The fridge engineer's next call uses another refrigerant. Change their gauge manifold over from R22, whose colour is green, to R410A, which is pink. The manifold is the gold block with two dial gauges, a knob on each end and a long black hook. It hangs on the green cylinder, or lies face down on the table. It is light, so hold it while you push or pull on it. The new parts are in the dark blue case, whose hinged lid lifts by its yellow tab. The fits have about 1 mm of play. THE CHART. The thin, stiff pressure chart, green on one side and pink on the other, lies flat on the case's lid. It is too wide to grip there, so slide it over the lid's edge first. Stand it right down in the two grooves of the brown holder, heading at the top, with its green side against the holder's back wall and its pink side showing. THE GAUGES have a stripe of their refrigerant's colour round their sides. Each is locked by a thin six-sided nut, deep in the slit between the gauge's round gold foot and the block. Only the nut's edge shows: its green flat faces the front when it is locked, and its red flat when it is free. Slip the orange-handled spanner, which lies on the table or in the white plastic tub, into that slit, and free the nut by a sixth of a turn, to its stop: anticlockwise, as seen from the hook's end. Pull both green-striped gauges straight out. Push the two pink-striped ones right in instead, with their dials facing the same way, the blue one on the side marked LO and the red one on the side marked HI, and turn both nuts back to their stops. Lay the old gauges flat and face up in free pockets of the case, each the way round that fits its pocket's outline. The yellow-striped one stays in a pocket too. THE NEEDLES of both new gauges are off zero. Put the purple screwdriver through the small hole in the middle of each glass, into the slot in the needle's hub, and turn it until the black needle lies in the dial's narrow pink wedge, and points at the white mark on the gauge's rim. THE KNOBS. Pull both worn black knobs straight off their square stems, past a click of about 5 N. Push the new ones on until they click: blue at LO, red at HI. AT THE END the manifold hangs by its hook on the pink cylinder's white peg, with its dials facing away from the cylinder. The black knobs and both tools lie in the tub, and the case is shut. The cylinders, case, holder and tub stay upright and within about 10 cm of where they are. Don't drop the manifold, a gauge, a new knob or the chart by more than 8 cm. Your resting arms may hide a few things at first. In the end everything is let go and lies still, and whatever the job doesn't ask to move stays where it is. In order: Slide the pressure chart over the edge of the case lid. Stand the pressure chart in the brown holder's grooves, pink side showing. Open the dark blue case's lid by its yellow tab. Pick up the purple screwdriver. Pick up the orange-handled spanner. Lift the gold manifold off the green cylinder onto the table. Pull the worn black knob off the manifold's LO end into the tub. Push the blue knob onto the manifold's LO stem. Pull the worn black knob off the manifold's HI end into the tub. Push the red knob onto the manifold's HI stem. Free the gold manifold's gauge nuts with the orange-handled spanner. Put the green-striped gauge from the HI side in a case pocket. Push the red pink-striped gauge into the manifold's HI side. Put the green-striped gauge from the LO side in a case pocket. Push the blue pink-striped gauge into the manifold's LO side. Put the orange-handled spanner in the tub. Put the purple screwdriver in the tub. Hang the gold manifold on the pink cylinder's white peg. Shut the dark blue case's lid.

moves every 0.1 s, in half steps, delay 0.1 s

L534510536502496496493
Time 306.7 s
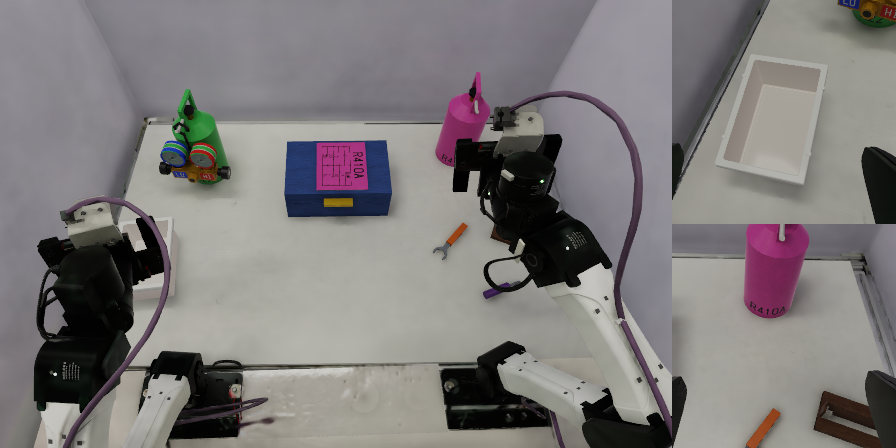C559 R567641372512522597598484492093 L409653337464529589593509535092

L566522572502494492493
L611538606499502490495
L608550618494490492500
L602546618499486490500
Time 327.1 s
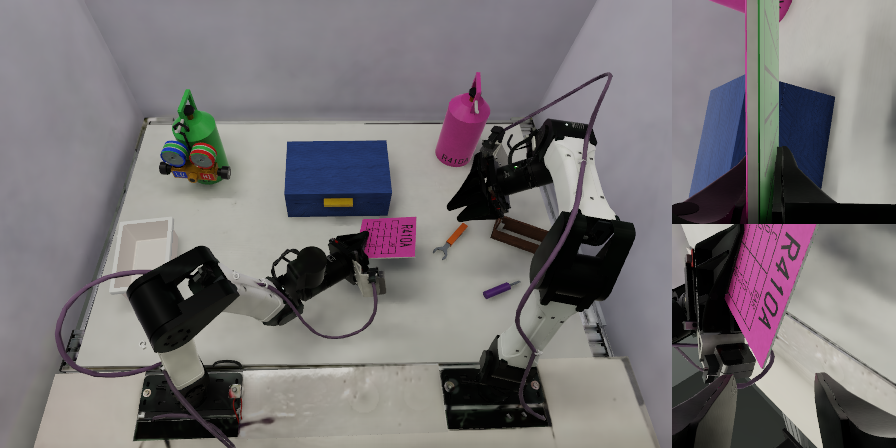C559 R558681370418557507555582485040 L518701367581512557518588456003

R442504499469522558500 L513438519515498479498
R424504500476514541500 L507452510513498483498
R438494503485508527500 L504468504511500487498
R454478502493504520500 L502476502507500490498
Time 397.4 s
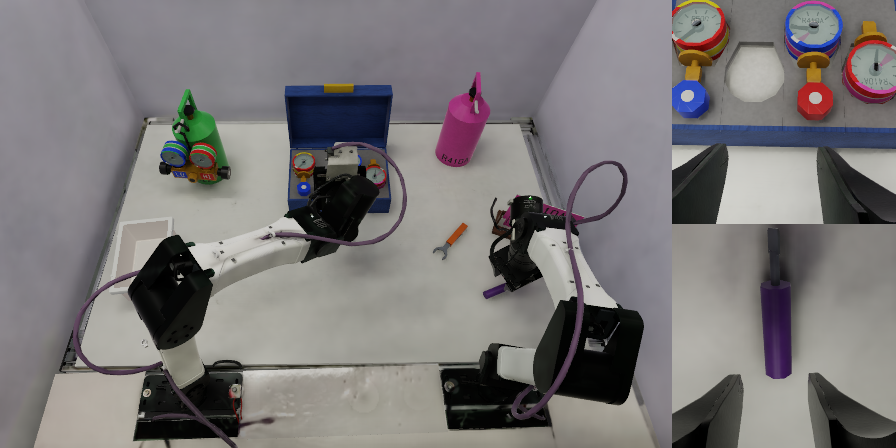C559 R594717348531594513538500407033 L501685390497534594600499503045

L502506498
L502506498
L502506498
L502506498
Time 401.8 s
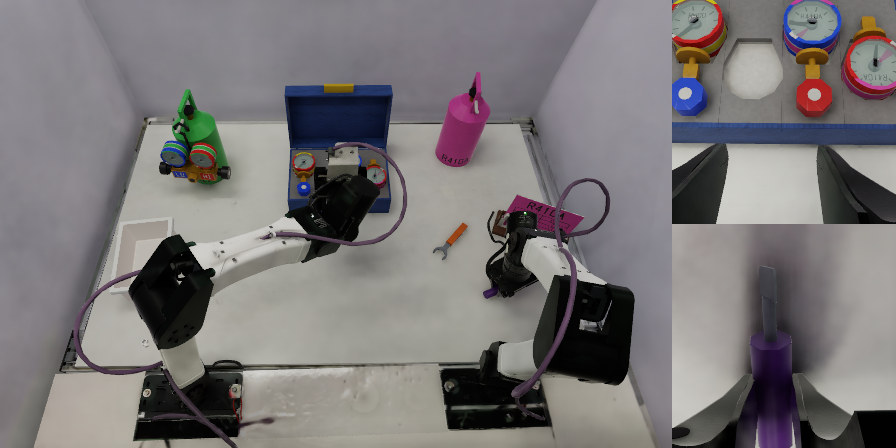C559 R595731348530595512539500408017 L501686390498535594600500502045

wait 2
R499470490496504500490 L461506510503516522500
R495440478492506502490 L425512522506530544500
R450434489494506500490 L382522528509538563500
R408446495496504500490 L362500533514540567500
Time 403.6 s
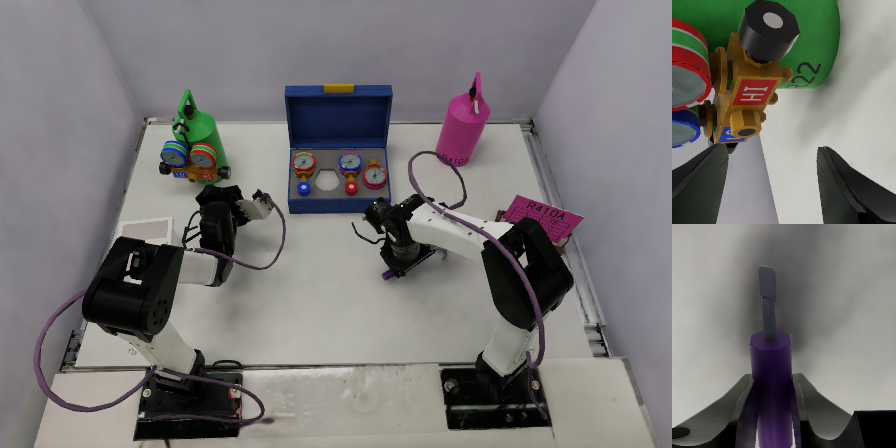C559 R536727360524595520553504415017 L426710401491527596528593477045

R515524475490500491490 L431482518519510557500
R520524471490500491490 L470478508514508533500
R524524467487500489514 L504464504515510515500
R526524463485500487512 L514468503514510507500
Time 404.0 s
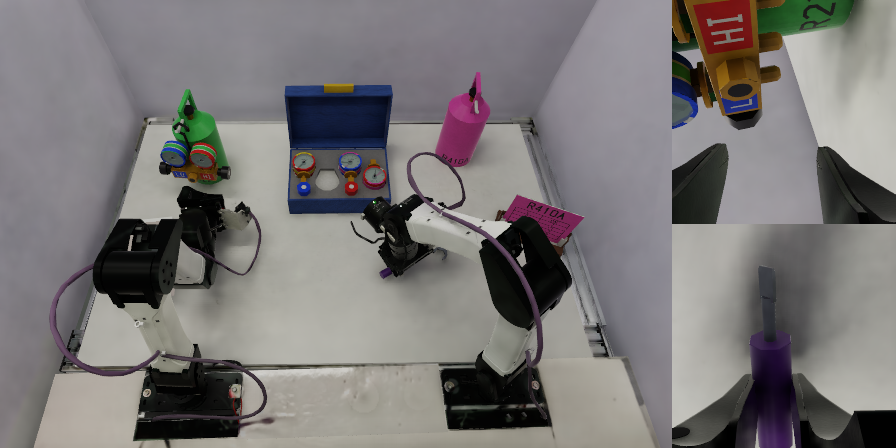C559 R535728361523595521553506415017 L412714403485522596502597478045

R528498455483500485511 L512476501510508505500
R529470451483500485500 L512482499508508502500
R518436461487500489500 L510484499506506502500
R501404480496500496500 L510484499506506502500
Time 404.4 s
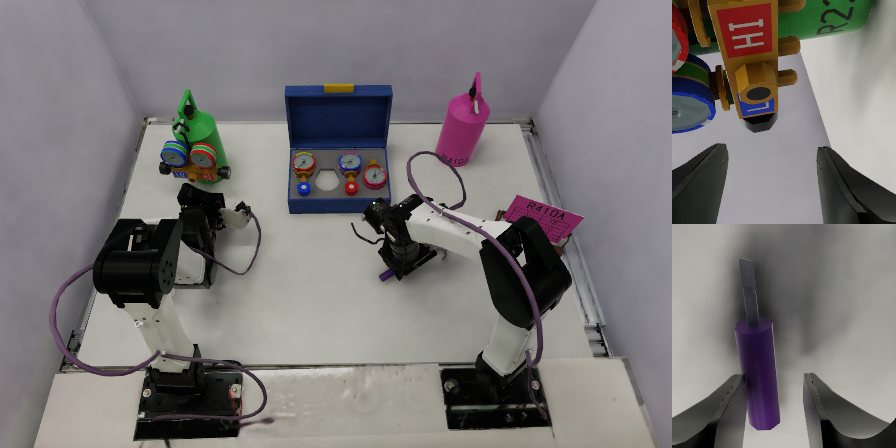C559 R536727359525595518552502415029 L412712404486520597500598480045

R499418484 L508486500506506500500
R507452476496500496500 L508486500506504500500
R520490465489500489500 L506488500
R522506465487500489500 L502490500
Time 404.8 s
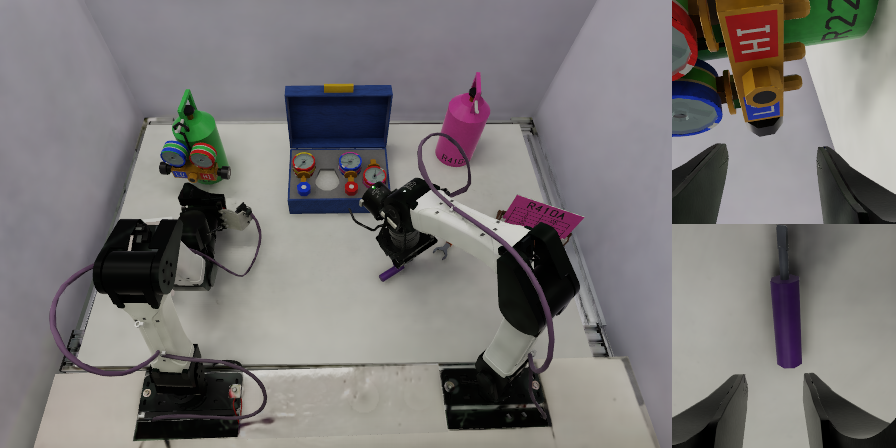C559 R533715361523595521552507415029 L413711404489518598499598482045

R518506471488500491500 L502494500
R515506475490498491500 L500496500
R513506479492498494500 L500496500
R509504482494498494500 L500496500
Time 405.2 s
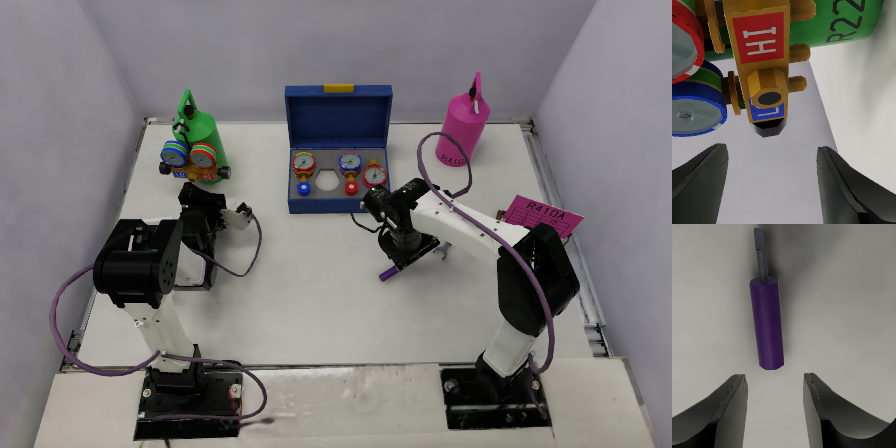C559 R535715358525595519552503415029 L414711404489517598499598482045

R509504488 L500496500
R506504492
R506504496
R504504498
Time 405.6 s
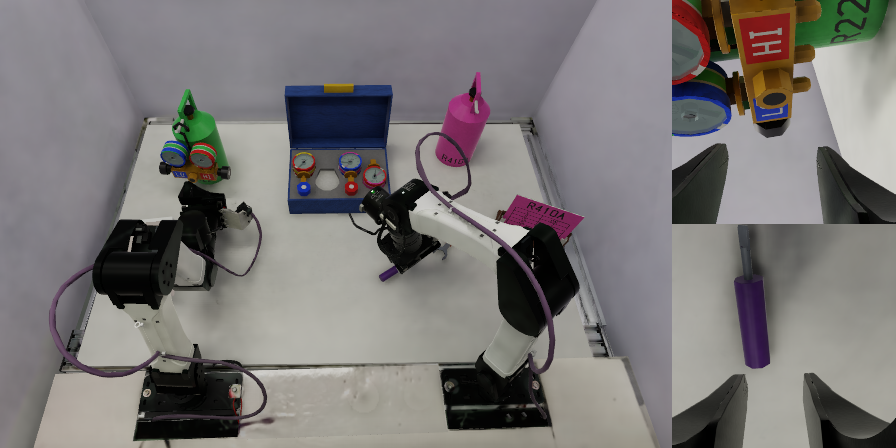C559 R535715357526595517553500415029 L414710404489517598499599483045

R504504500
hold
hold
hold
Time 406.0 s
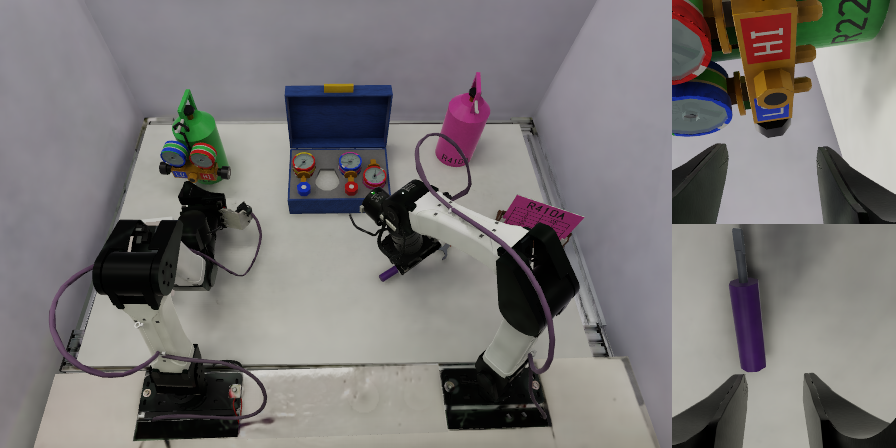C559 R536715356527595517553500415029 L414710404489517598499599483045

hold
R521502523502492502505
R542502544504484502505
R557502563506474502500
R545496558508478504500
R543494556508474504500
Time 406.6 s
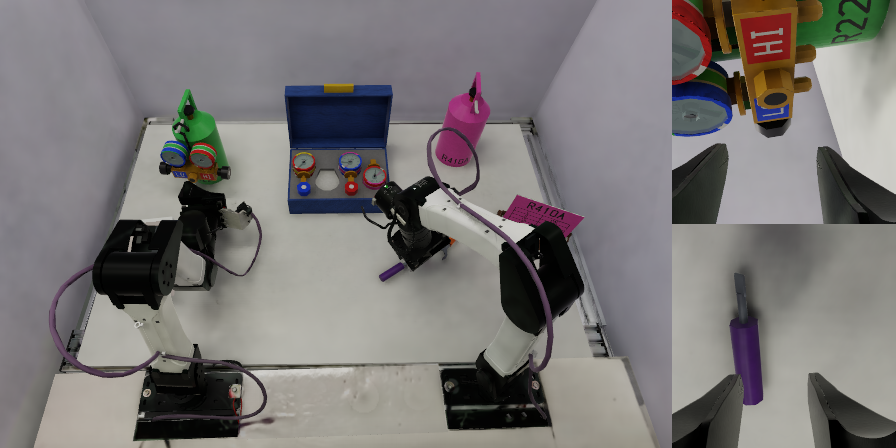C559 R543717361527595516556498417033 L414710404489517598499599483045

R547494555506474502500
R559496561506472502500
R545496552506480502500
R545496552506478502500
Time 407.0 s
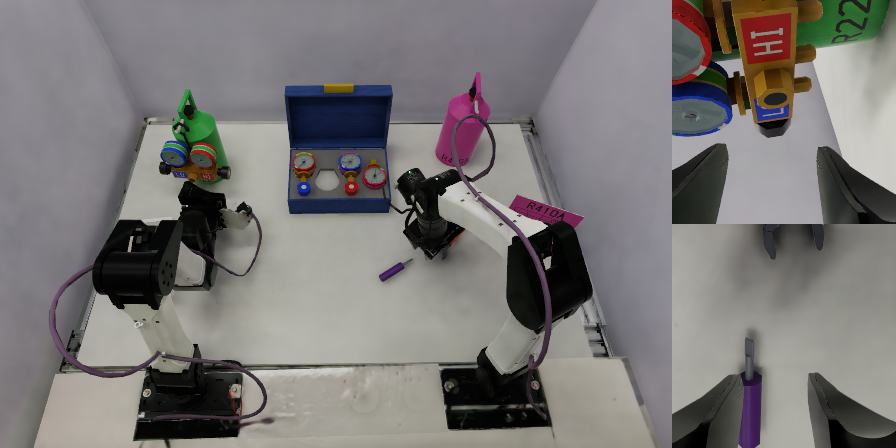C559 R552717368526595519562499422033 L414710404489517598499599483045

R545498552506476504500
R551498559506474504500
R543500552504480504500
R532500546504482504500
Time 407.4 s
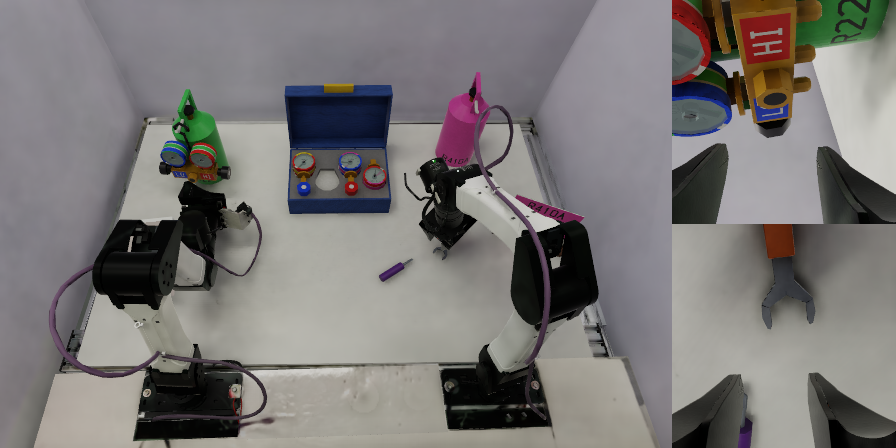C559 R562717373526594522567498426033 L414710404489517598499599483045

R522502543502484506500
R518504543504486506500
R518502545504490508500
R514496547508492508500
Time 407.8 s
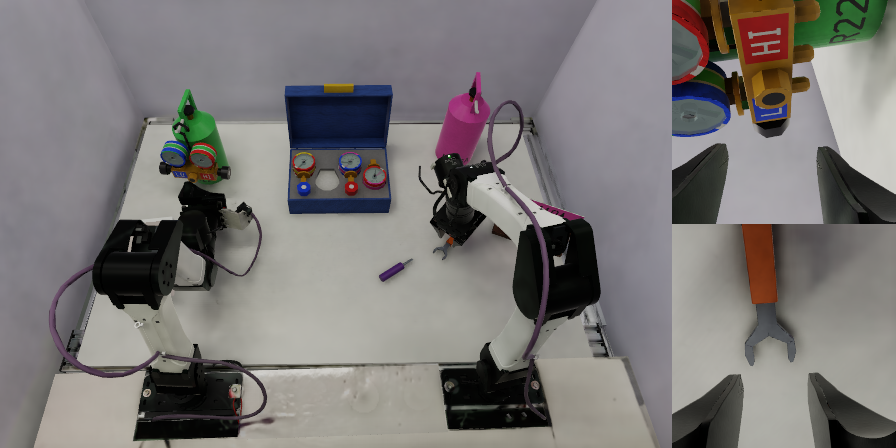C559 R568718375526594521571496430033 L414710404489517598499598483045

R508494546508492508500
R504492546508492508500
R502492546508492508500
R502492546510494509500
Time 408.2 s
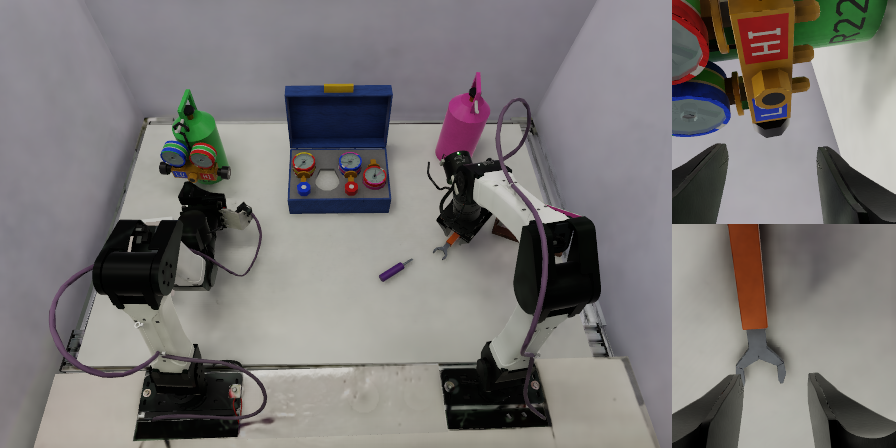C559 R571718377525595520572495431033 L414710404489517598499598483045

R502492544510494507500
R498492542510494507500
R494492540510494509500
R492492538510496509500
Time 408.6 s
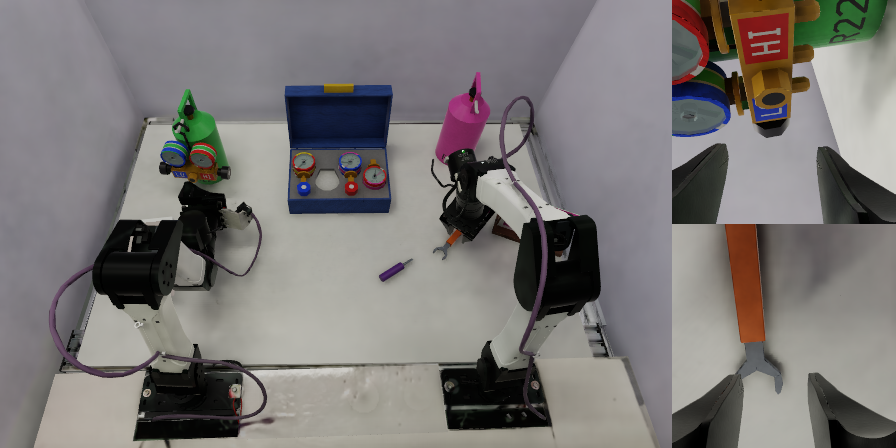C559 R573719378525595520573495431033 L414710404489517598499598483045

R492490536510496509500
R490490536510496509500
R490492536510496509500
R490492532510498507500
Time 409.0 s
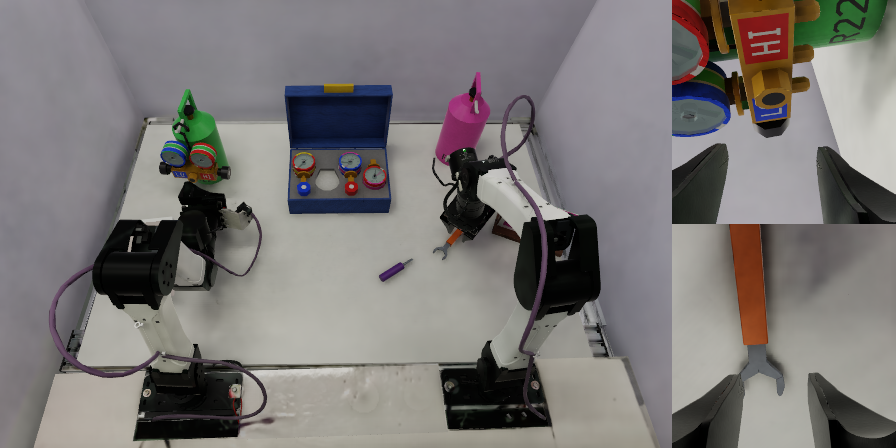C559 R573718380524595521573497432033 L414710404489517598499598483045

R493496522506498504500
R495498510
R498500504
hold
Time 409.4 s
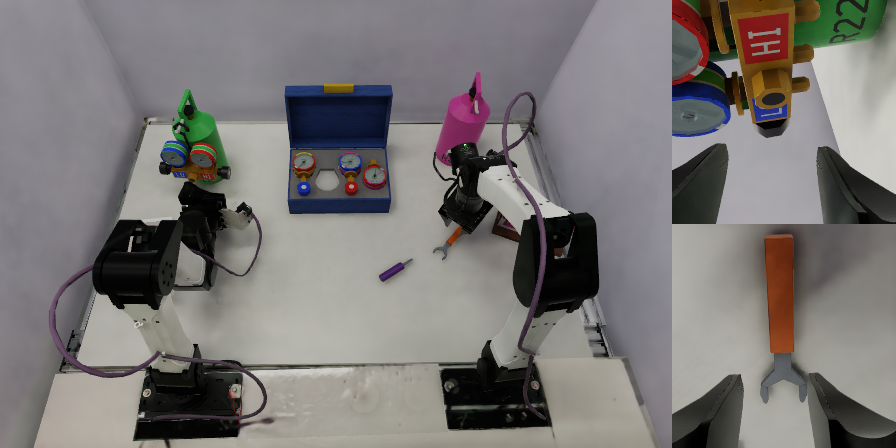C559 R572718383521595525574501433033 L414710404489517598499598483045

hold
hold
R504522506502500500500
R507540512504500500500
R509550515506500500500
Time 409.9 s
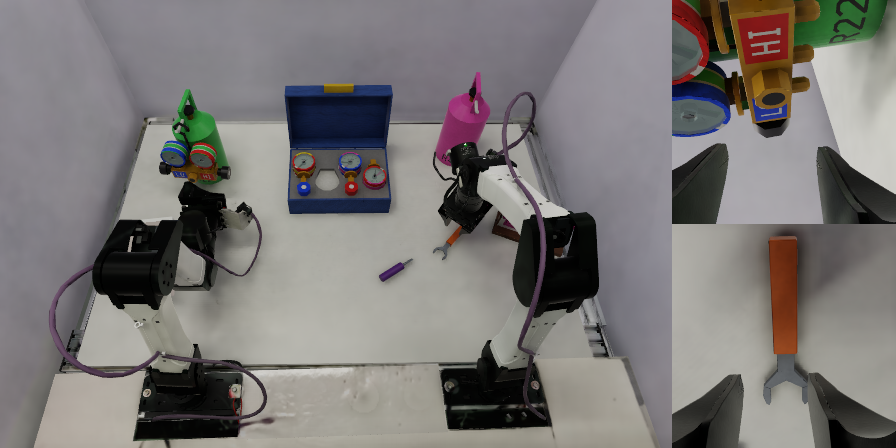C559 R572718384521594526574502433033 L414710404489517598499598483045

R510558501
R506554492498500498500
R505546490
R503536490
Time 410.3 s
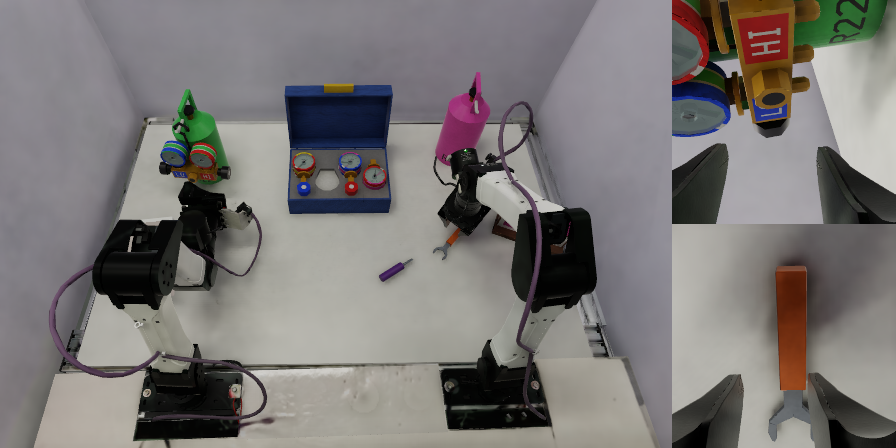C559 R573724386521594528574504433033 L414710404489517598499598483045

R505534486494500498500
R505532484494500498500
R507534482492500498500
R507536480492500498500
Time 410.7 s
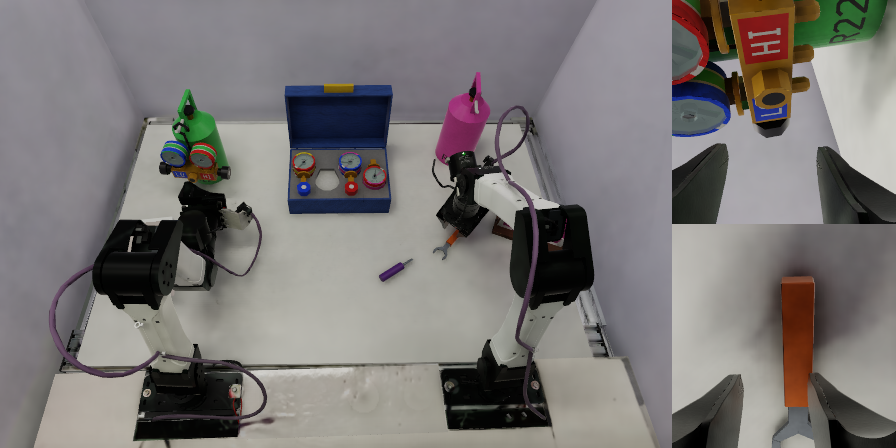C559 R573727387521594528574504433033 L414710404489517598499598483045

R507532478492500498500
R507528476492500498500
R505522474492500498500
R505520474492500498500
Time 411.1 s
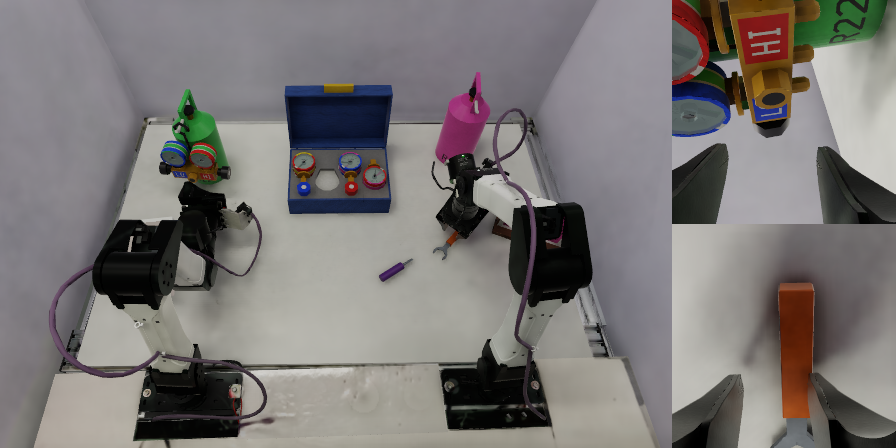C559 R573729387521594528574503433033 L414710404489517598499598483045

R505520474492500498500
R505520474492500498500
R505520474492500498500
R505520474492500498500
R505520474492500500500
R505520476492502500466
R505520476492502500466
R501518480492502500478
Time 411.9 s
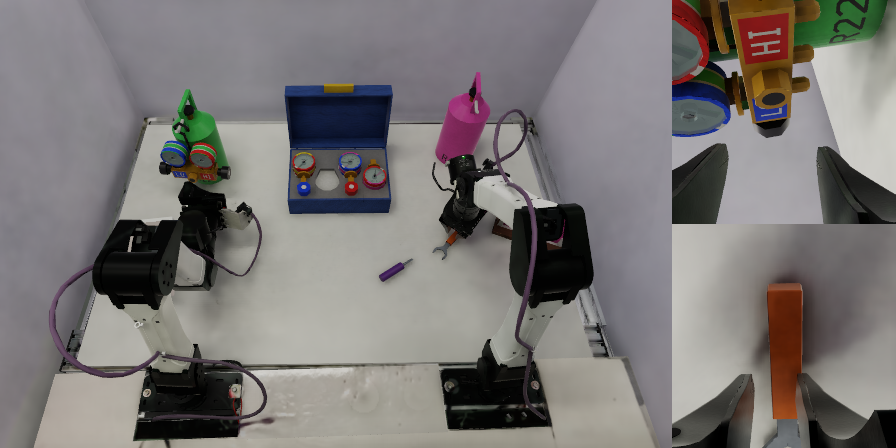C559 R575729386523594527574501433011 L414710404489517598499598483045

R493518490
R493518490
R493518490
R493518490
R493518490
R493518490
R493518490
R493518490
R493518490
R493518490
R493518490
R493518490
R493518490
R493518490
R493518490
R493518490
R495518484494502502538
R495520480492502502538
R496492470488502501531
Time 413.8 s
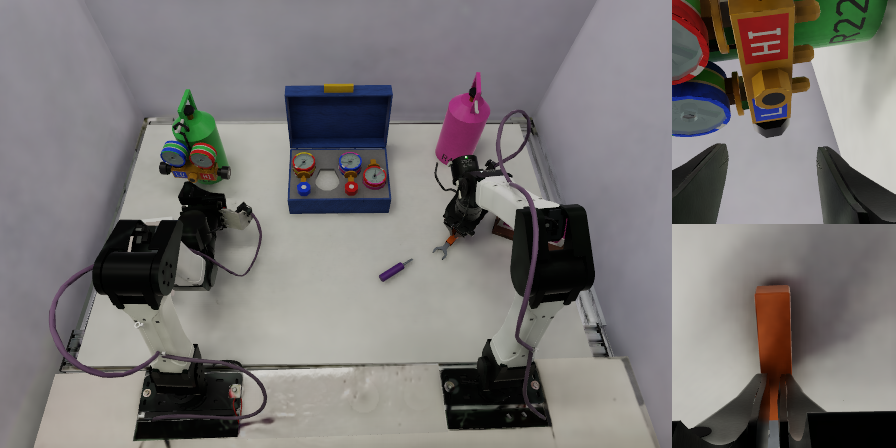C559 R574729386521594528574503433021 L414710404489517598499598483045

R501468452482502497500
R497426474492502498500
R492396500504502500500
R491398516512502501500
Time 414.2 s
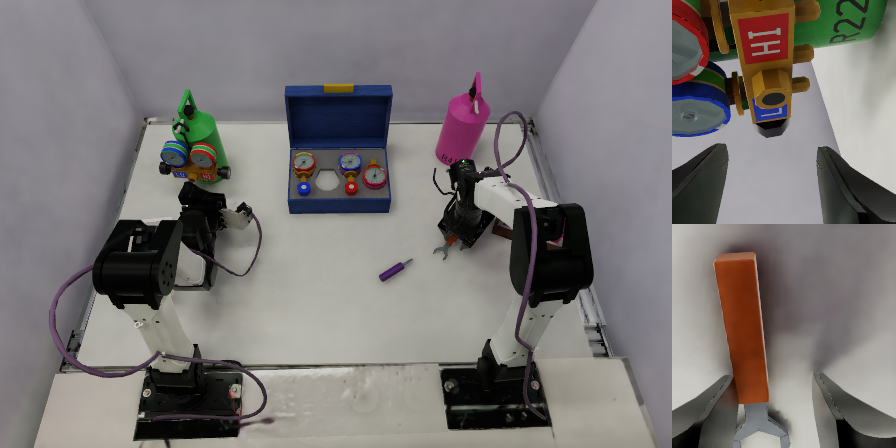C559 R574729380522596518574496433038 L414710404489517598499598483045

R491418514514500501500
R494448502508500500500
R496464498
R494466502
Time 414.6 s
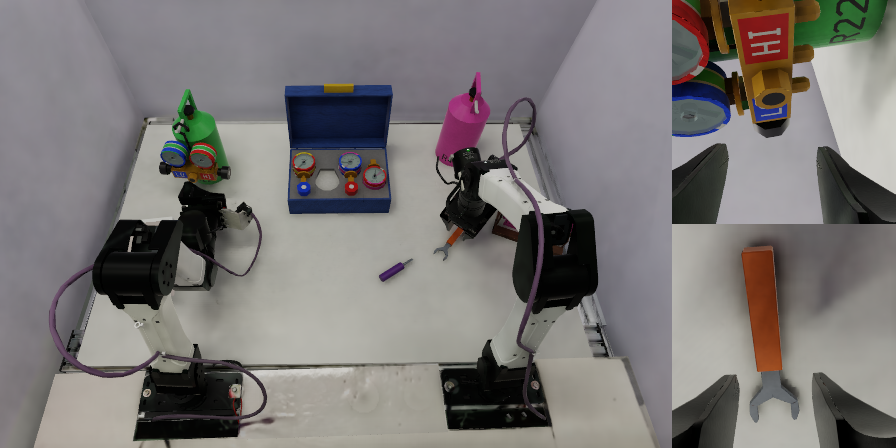C559 R574722382522595522574499433038 L414710404489517598499598483045

R494466504506500500500
R494468508508500500500
R495470510508502500500
R500482508506502500500
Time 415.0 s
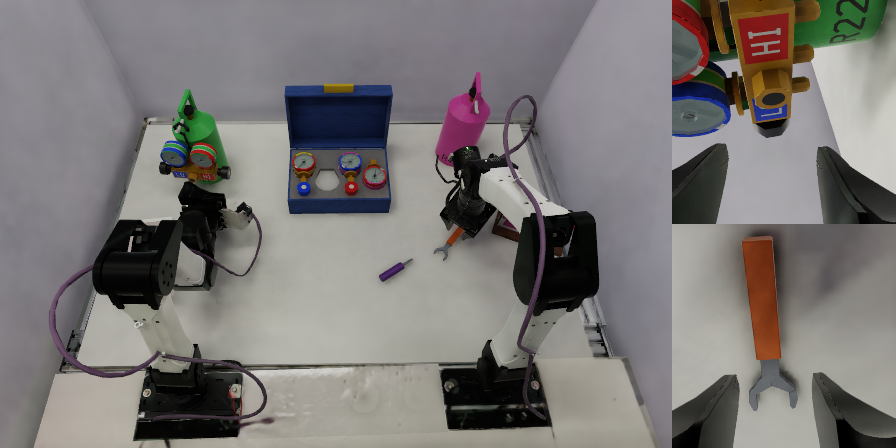C559 R573719382521595523574499433038 L414710404489517598499598483045

R502496502
R502504498
R502506498
R502506498
R502506498
R502506498
R502506498
R502506498
R502506498
R502506498
R502528508502496498500
R501544516504492498500
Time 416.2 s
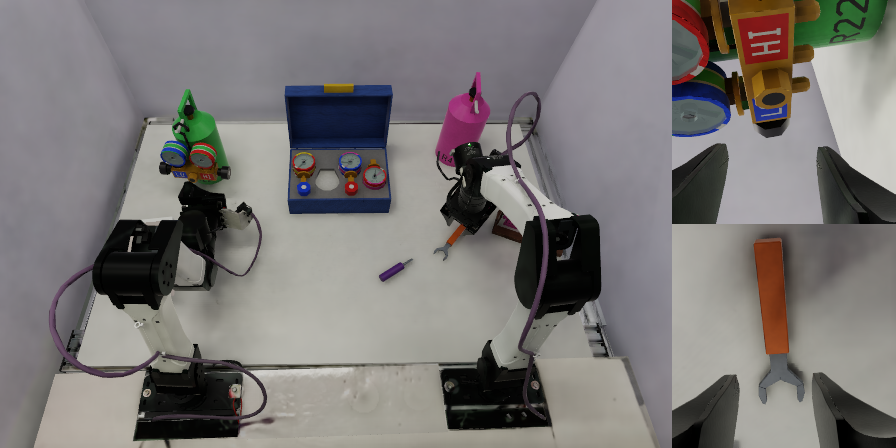C559 R573717383521595525574501432038 L414710404489517598499598483045

R499554518506490498500
R499556516502492498500
R501552512500492500500
R501546510500494500500
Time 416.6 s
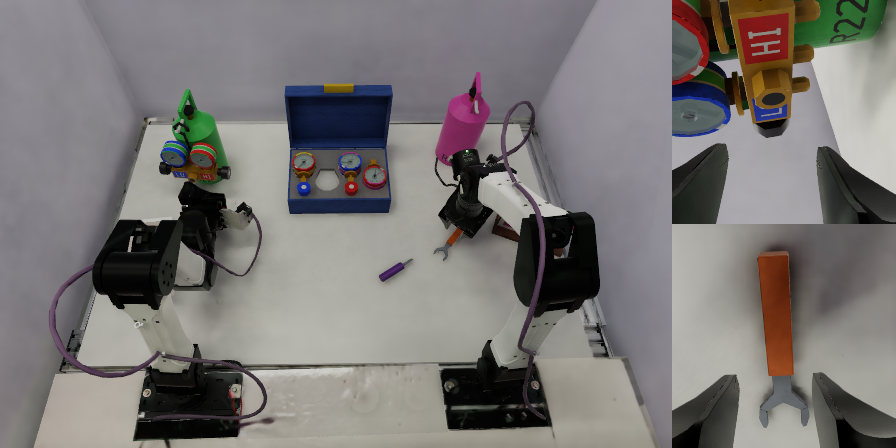C559 R573723384521594527575502434038 L414710404489517598499598483045

R502538504
R502534502
R502532502498496500500
R504534500
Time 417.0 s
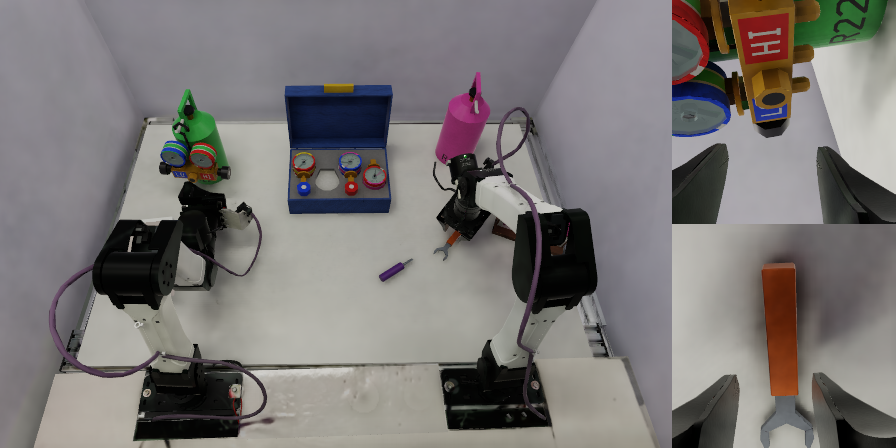C559 R573726384521594528575503434038 L414710404489517598499598483045

R504536498494498500500
R504534496494498500500
R504526494494498500500
R504522492494498500500
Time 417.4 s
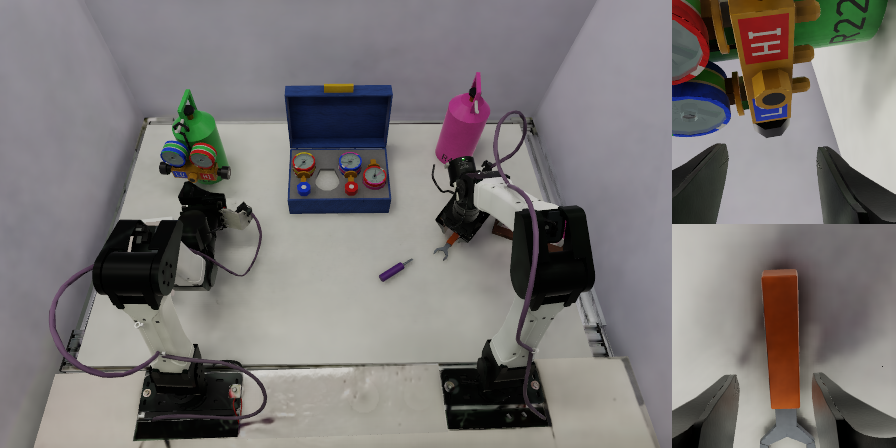C559 R573729384521594527576502435038 L414710404489517598499598483045

R504518492
R504518492
R504518494
R504518492
R504516494
R502510496
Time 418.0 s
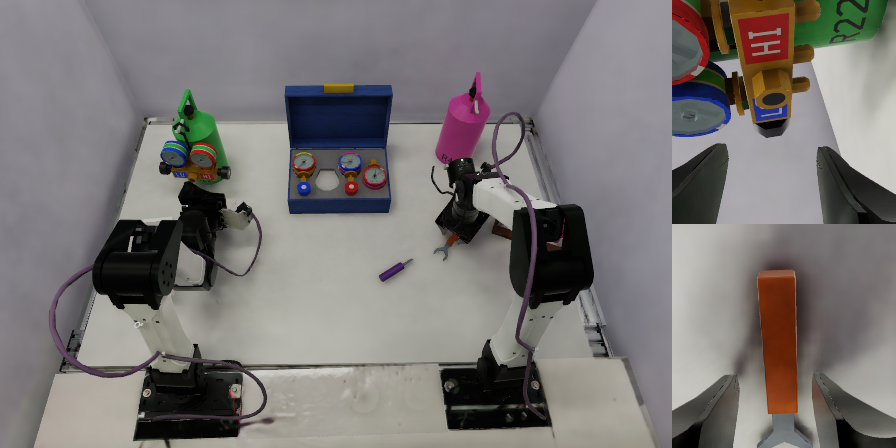C559 R573730384521594526576501435038 L414710404489517598499598483045

R500504500500498500462
R498500502502498500462
R498500502500500500476
R498498502500500502485
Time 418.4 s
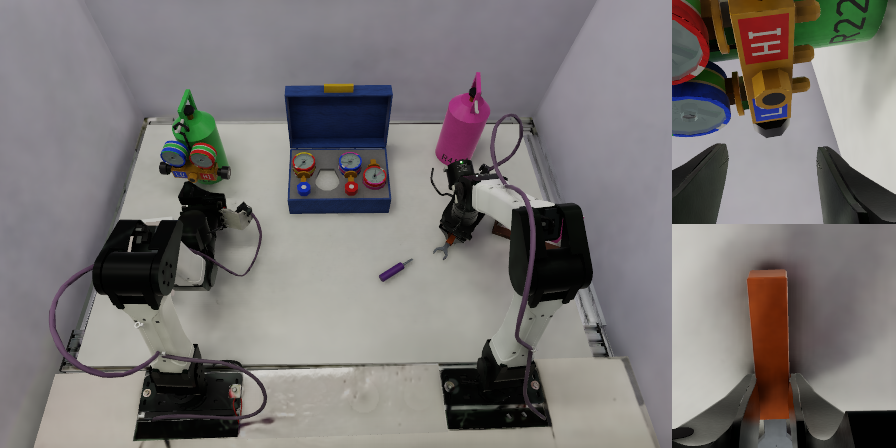C559 R573731383521594525577500436015 L414710404489517598499598483045

R500498502500500502485
R500498502500500502485
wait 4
R496470492498498502490
R495440484494494502490
R468430470494472502490
R440424461500452502490
R417438447504434502490
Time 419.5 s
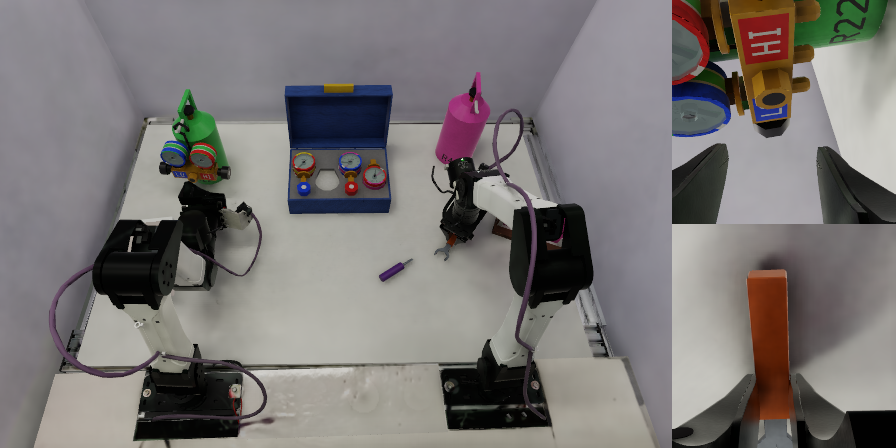C559 R572728381519596522580498440015 L414710404489517598499598483045

R401456435502422502490
R404480421496420500490
R412494417494420500490
R416494421496420500490
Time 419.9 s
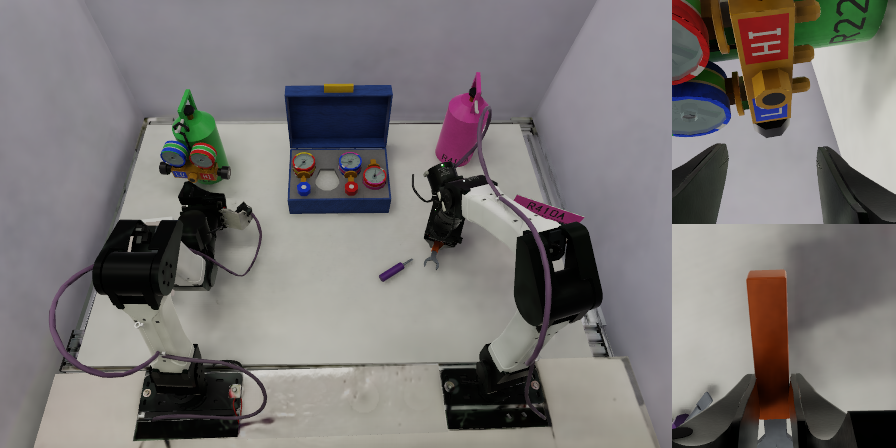C559 R558723373508596528596500472016 L414710404489517598499598483045

R416490425500420500490
R416486431502420502490
R415486435504420502490
R417488436504420504490
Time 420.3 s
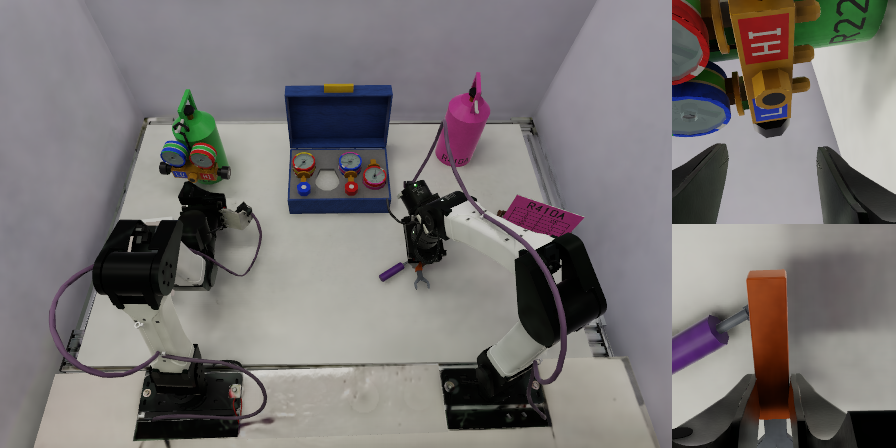C559 R545723361498597525599499512016 L414710404489517598499598483045

R417488436504420504490
R417488436506420504490
R417488436506420506490
R417490436506420506490
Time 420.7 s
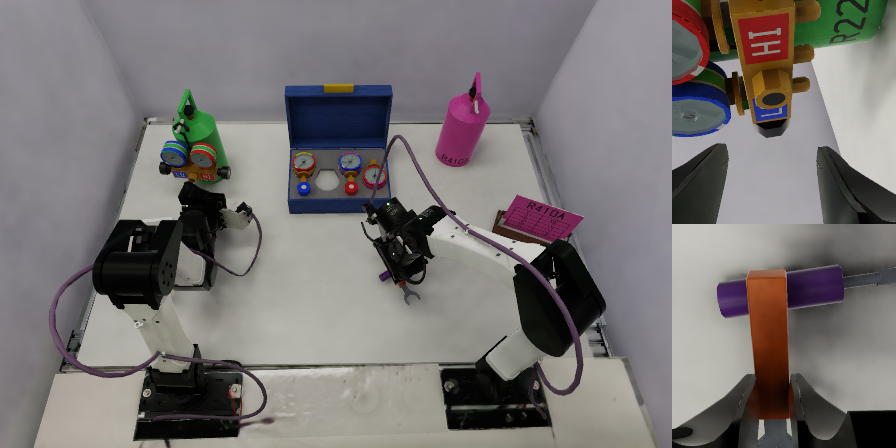C559 R533723351488597521587500549016 L414710404489517598499598483045

R417490436506420506490
R415488433506420508490
R411488433506420508490
R407488435505420510490
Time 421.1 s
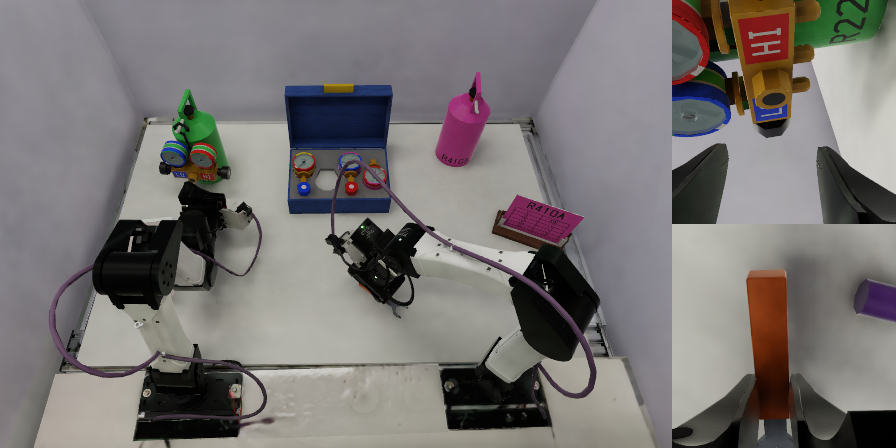C559 R521723340480597515561500579016 L414710404489517598499598483045

R401488437505420510490
R391486438507420514490
R385482440507422516490
R395498446507432518490
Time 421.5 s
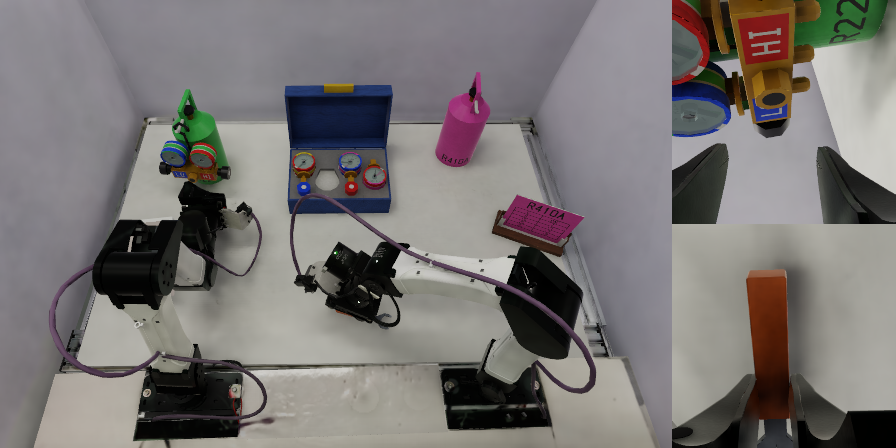C559 R510724329475597506526501597016 L414710404489517598499598483045

R404516457507444518490
R437532473505466514490
R459538486503482510490
R478524493502492508490
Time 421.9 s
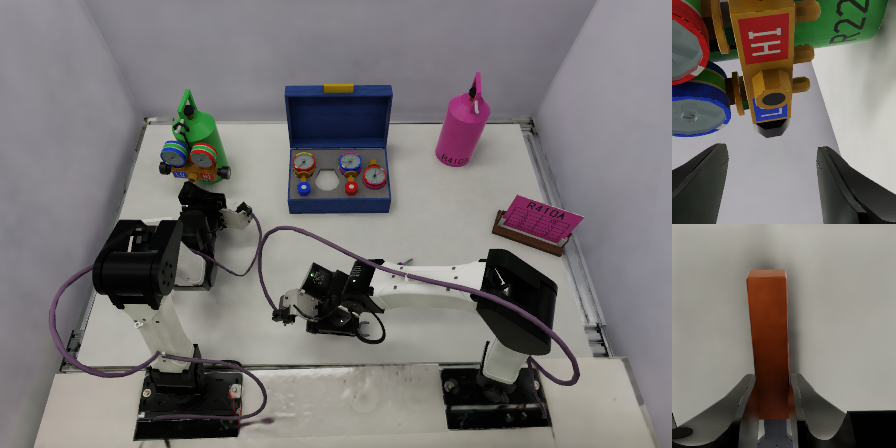C559 R499728323470595501500500600016 L414710404489517598499598483045

R490516491500494504490
R495506490
R495502490
R499502488498496502514
